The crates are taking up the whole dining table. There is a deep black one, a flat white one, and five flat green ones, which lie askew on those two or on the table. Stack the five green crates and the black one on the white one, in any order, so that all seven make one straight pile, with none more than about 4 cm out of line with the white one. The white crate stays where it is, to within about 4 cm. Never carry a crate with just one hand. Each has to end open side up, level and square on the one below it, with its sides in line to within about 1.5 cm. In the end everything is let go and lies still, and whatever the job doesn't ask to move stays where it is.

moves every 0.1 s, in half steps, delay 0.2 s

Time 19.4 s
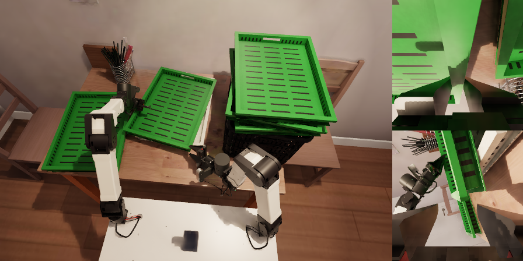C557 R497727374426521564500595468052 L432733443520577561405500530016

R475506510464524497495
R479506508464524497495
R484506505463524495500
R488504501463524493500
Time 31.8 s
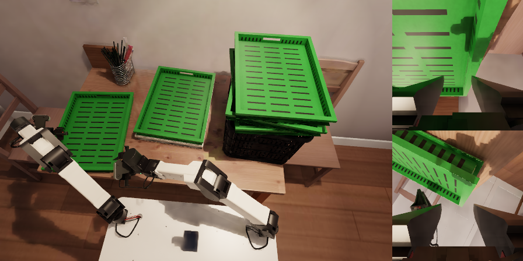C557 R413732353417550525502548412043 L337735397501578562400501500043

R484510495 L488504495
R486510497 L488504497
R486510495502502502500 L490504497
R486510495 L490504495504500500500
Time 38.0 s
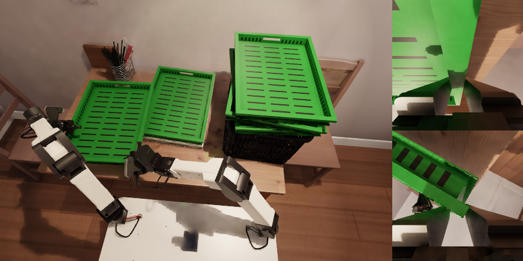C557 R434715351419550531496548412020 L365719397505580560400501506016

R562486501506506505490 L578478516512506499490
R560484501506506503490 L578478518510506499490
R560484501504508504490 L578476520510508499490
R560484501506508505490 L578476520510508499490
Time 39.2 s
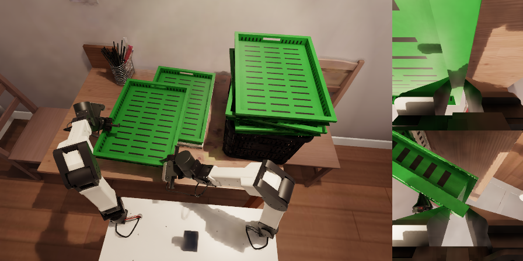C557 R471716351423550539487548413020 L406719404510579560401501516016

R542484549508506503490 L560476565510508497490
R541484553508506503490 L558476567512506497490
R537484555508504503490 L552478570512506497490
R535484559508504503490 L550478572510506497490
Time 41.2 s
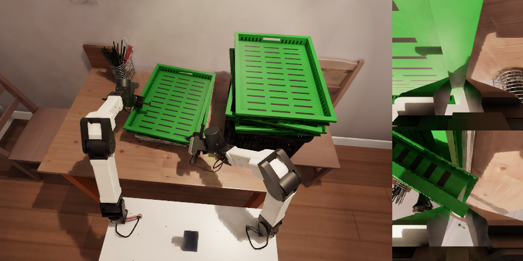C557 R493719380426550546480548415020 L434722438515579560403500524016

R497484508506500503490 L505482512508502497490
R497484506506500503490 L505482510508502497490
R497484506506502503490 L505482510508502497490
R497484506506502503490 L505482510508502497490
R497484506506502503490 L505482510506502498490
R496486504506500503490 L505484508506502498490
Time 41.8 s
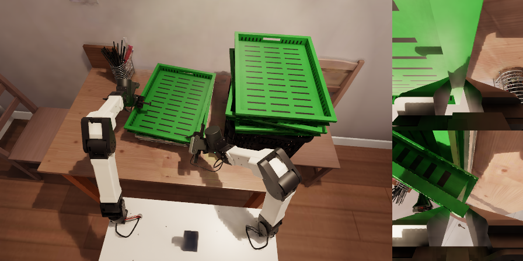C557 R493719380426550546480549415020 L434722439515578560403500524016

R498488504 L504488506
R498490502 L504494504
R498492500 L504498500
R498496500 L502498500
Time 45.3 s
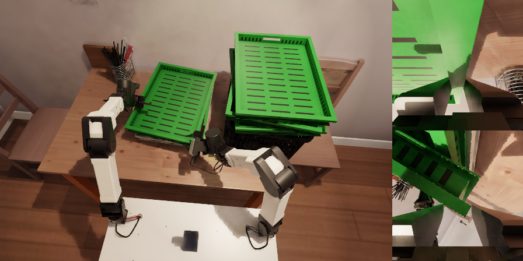C557 R493721381425546547479551416038 L434723440517576562403501526016

R502502502492514475500 L494504499
R504498502493518470500 L494504499
R506502499493520468500 L496504498
R508504499491520469500 L496504500
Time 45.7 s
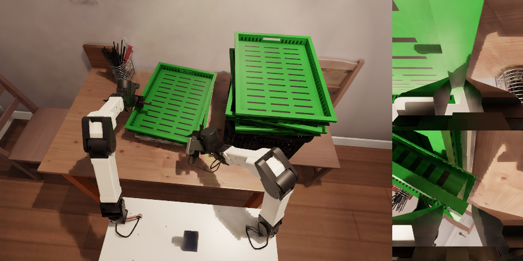C557 R493722381435558550479550416038 L434723440517576562403501526016

R508502501491520469500 L496504500
R510504501491520469500 L496504498
R510506499492518473500 L496504498
R510506499492516477500 L496504500
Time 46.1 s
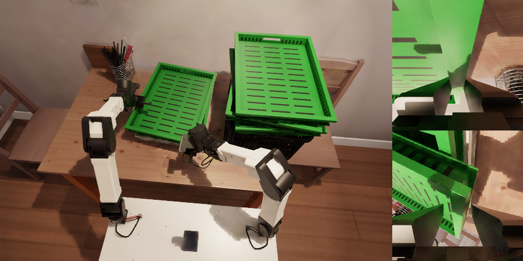C557 R493721381453570553479550416038 L434723440517576562403501526016

R506504499497510486463 L496502500
R504502498499504492463 L496502500
R502500500500502498476 L496502498
R502500502500500498481 L496502498
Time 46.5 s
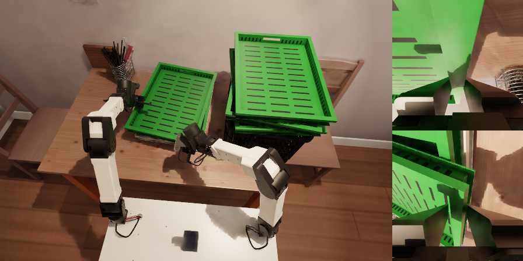C557 R494722381464576553479549415020 L434723440517576562403501525016

R500500502500500498481 L496502500
R500500500500500498481 L498504498
L498502498
hold
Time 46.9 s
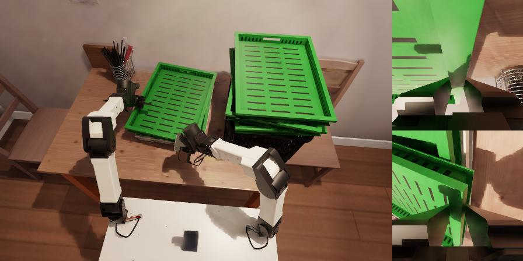C557 R494722381464577553479549415020 L434723440517576562403501525016

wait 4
R504490504 L500492502500498502490
R511482507502498500490 L500482502500496502490
R521480516502494500490 L506482505500492502490
R528482524504494500490 L509482507502490502490
R520484520504494500490 L507482509504492502490
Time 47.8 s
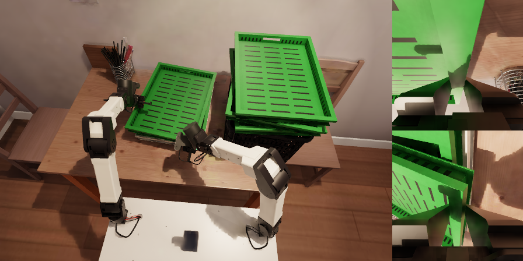C557 R496721381464577552480548415020 L435723440516578561403501524016

R518486521506496499490 L505482512506494499490
R514486521506496501490 L505482512506496499490
R514486521504496502490 L505482514506496501490
R512486519504496504490 L505480514506496501490
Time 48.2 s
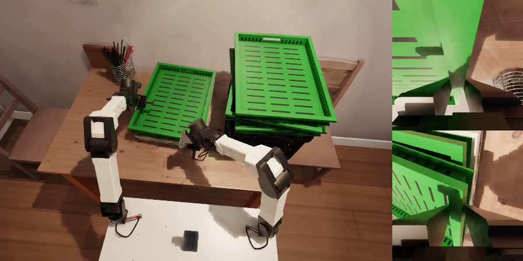C557 R500721384463578551484548414020 L436723440513578561402502520016

R509486517504496504490 L503480512506496501490
R509486517504496504490 L503480512506496501490
R509486517506496503490 L503480512506496501490
R507486515506496503490 L503482512506496501490
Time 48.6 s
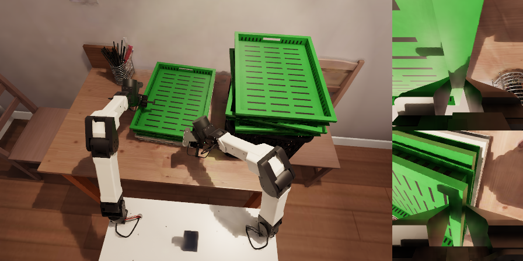C557 R502721386462578550486548414020 L437723441512578561401502517016

R503486512504498504490 L501482512506498499490
R499484510 L499480510506498499490
R497486508 L499480510506500501490
R497486508504500504490 L497480510508500501490
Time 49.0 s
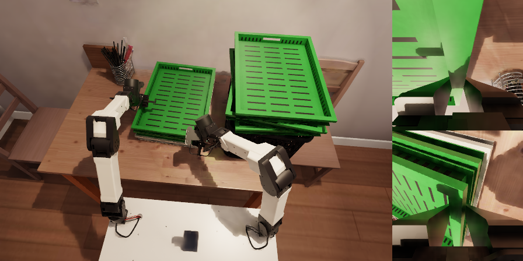C557 R504721388461578549487548413020 L438724441511578561401502516016

R497486508506500503490 L497480510508500501490
R497486508 L499482510506500501490
R497488508 L497484510506500501490
R497488506 L499484508506500501490
R498490504 L499488506
R498492504 L499490506
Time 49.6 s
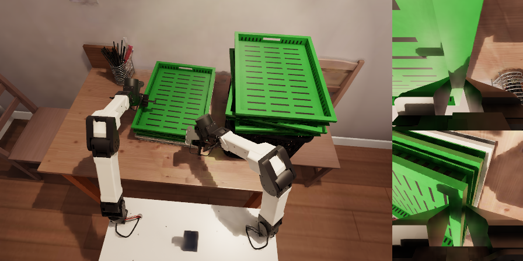C557 R504721388461578550487549414020 L438723441511578562401501516016

R498496502 L498496504
hold
hold
hold
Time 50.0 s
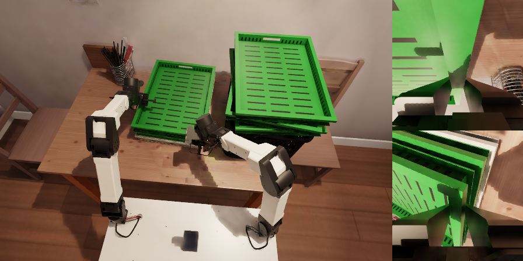C557 R503720389460576551487550415020 L438721442511577563401501516016

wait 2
R500506500 L500506502
R500512500 L500512504
R500518502498502500490 L502516504
R500520502 L502518504
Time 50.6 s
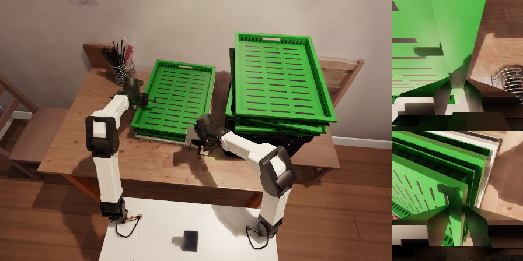C557 R503720389460576551487551415020 L438722442511577563401501516016

R500522500 L500520502
R502522500 L500520502
R502516500498502500525 L502514500498500500528
R502512498496502500525 L502512498498500500528
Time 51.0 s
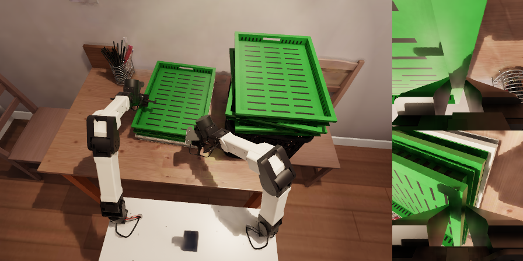C557 R503722389460576552486551415020 L438724443511576564401500516016

R502512496496500498521 L504512496496502498523
R505518490492498497500 L515512493496506494505
R505520488492498497500 L517514491494506495500
R505520488492498497500 L517512491493506493500
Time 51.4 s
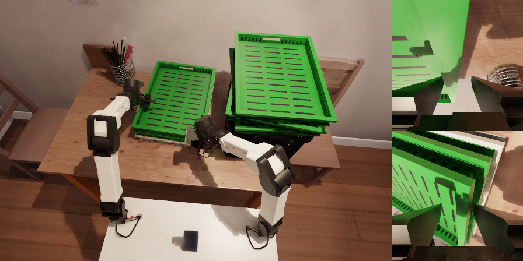C557 R503721390460574554484553417044 L436724444506575565401497513043

R505520488492498497500 L517512491494506495500
R507506485494500497500 L511494489496504496500
R506490481 L505478490
R506472477 L501462486
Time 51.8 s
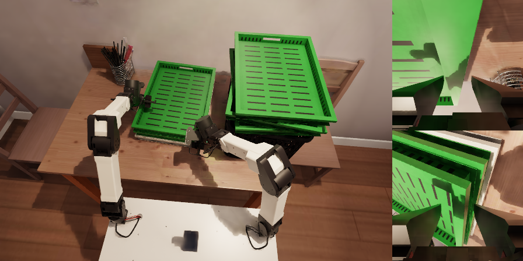C557 R503723389460576552485551415044 L438726443509577563401499516043

R506464475 L501452486
R507458467499508508500 L515456487501500492500
R507454463497514514500 L527462488501500486500
R506444457498520522500 L545464488500498480500
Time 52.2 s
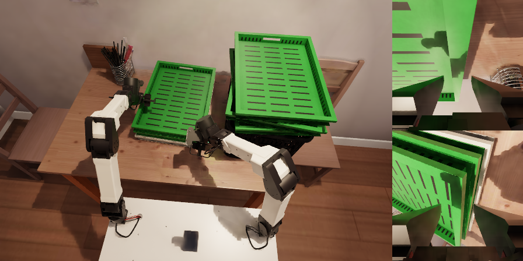C557 R504716385460575552484550415044 L438719440510577563401500516043

R508440455496524526500 L555464489502498476500
R507458469498520520500 L542472494502498482500
R512458473498520522500 L542474494500500480500
R519450468496524524500 L546472494500498478500
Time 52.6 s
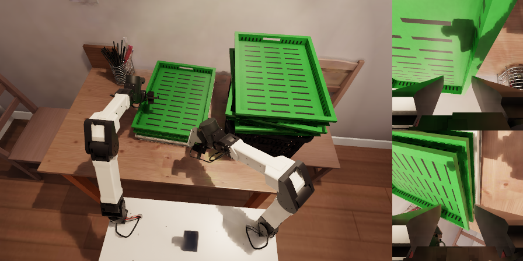C557 R505705377455569556467546417044 L447713439519575564402512515043

R514452475498518522500 L542474494500498482500
R518454476498520524500 L545468492500498480500
R528454470496522526500 L549466492500498478500
R520458478498518522500 L538470495502498482500
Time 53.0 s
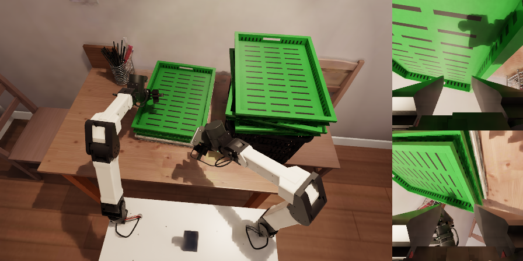C557 R508698372452564560452538421044 L454710437526573563404523514043

R525458482498518524500 L542470494502498480500
R532456477496522528500 L548466494500498478500
R542440474497526534500 L559464489500500474500
R546442478497528536500 L563460489500500472500
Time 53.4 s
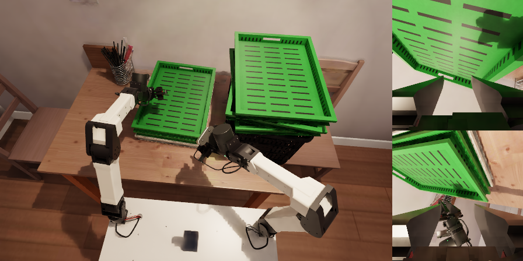C557 R512689367449557565438528427044 L462705436534569564407535513043

R551450482495528537500 L559458491500498472500
R553452483495526537500 L557460491500498472500
R555456487495526537500 L558458493500498472500
R555458487495524539500 L558456493500500472500
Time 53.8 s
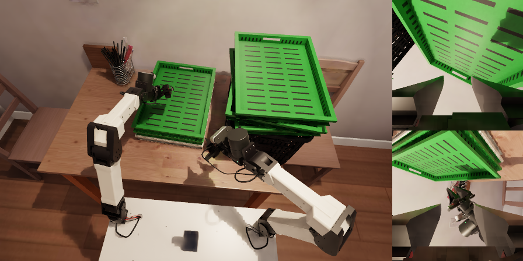C557 R521678363448546572423510438044 L474700434545563563414549512043

R553462489493524539500 L553456491500500474500
R553462489493522539500 L553456491500500474500
R553466491495522539496 L553456491500500474496
R553470491495522539500 L553456491498500474500
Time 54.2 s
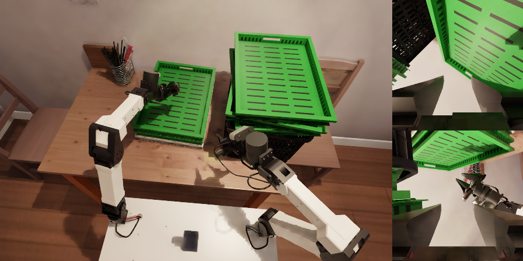C557 R531670361450536579414489450044 L484694432555556562423563511043

R552470496495522539500 L551456492498500476500
R552468498497522540500 L549456492498500476500
R552470498499522540500 L549460492498500476500
R554472497499522540500 L547460492498500476500
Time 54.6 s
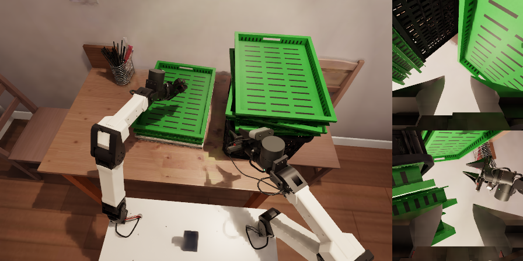C557 R541665360454527585413467464041 L494687430562549561433573510040

R554472497499520540500 L549460492498502476500
R552474498499520540500 L549460492498502476500
R552476498501520540500 L549462490498502476500
R552478500501520540500 L547462490496502476500
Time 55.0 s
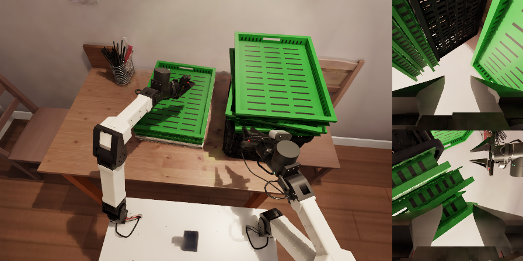C557 R552661360461518590420445477041 L503681429569541559444582509040

R554478499501520540500 L547460490496502474500
R552478500503518540500 L547460490496502474500
R552478498503518538500 L549460490496502474500
R552480498503518538500 L549458490498502476500
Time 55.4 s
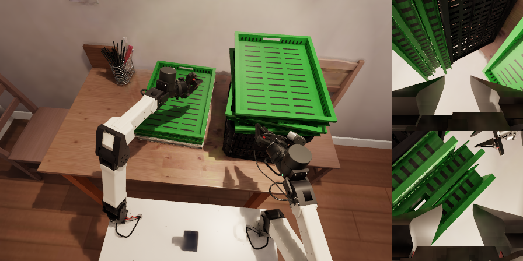C557 R562658360471510595433427487041 L512675426575532557457590507040

R554480497503520540500 L547458490498502476500
R554482497503520540500 L547458490496502476500
R556484497505520540500 L545458490496502474500
R556486497505518538500 L545460488496502474500
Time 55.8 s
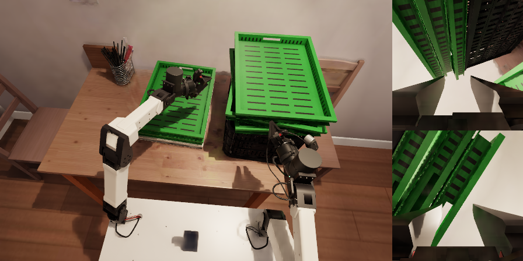C557 R572655361482504598452412495041 L522668424580522555471595505040

R554486497505518538500 L545460488496502476500
R550486496505516536500 L541460490496502476500
R532490497502510526500 L526472496499500484500
R528492498502508522500 L520478496499500486500
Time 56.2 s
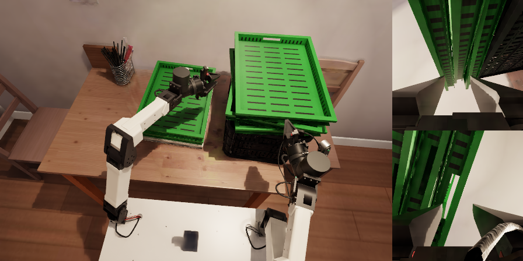C557 R583653361494500600474403498041 L531662421585512552485599502040

R526494498504510520500 L518478496499500488500
R528492498504510518500 L520478496499500488500
R524492498503508514500 L518480496499500490500
R520494498503508512500 L514484497499500490500
